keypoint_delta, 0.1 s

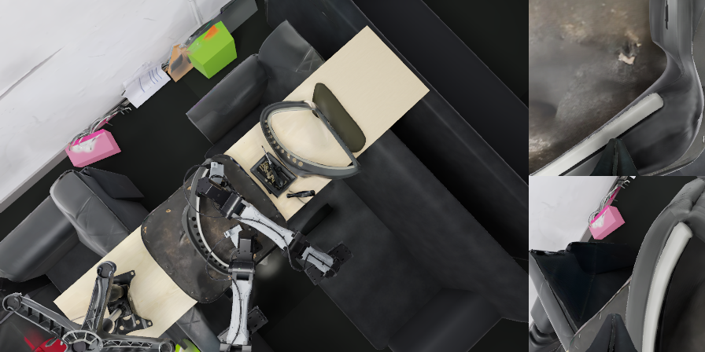R -241 1264 81, -60 72 36, 76 65 -2, 0. L -62 1339 -143, 3 95 31, 82 -20 54, 0. Camera 1466, 0 100 8, 100 0 0

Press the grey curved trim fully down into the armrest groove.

R493524499511511500513509500 L500509504500502493500501493
